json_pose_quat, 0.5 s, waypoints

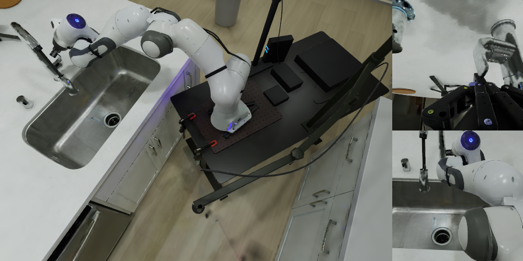R 638 -664 350, 53 -49 -69, 67 74 0, 0. Camera 414 448 1230, -21 -38 -90, -88 48 0
{"arm": {"position": [0.638, -0.664, 0.350], "rotation": [0.367, 0.329, 0.858, -0.143], "gripper": 0.000}}

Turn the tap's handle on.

{"arm": {"position": [0.611, -0.630, 0.327], "rotation": [0.362, 0.339, 0.856, -0.145]}}
